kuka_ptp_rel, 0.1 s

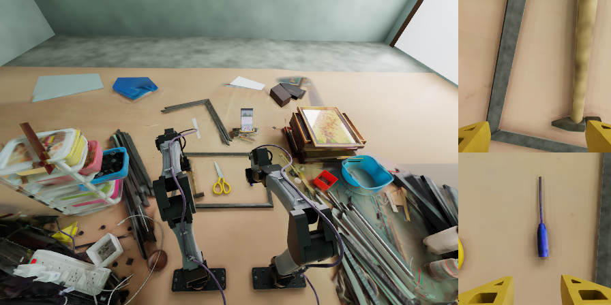R joints 10 91 65 -32 2 3, 391 -83 127, 53 7 -85, 13 -99 0, 26. L joints 15 119 108 -73 -1 1, 408 263 127, 10 4 -99, 25 -97 -1, 58. Camera -81 62 850, 65 -4 -76, -3 -100 3

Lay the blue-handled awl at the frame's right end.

END
